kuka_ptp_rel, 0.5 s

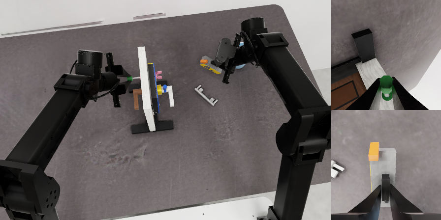R joints -1 134 119 -50 -22 -63, 551 -251 83, 38 36 -85, 87 -44 21, 10. L joints -18 128 106 -31 21 -105, 525 76 99, 42 -51 -75, 87 -1 50, 15. Camera 149 -6 747, 35 -4 -94, -14 -99 -1

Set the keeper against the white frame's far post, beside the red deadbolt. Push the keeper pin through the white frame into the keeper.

R: PTP_REL {A1 3.54, A2 10.94, A3 6.95, A4 26.86, A5 -21.03, A6 21.51}
R: GRIP(0.0)
L: GRIP(0.0)
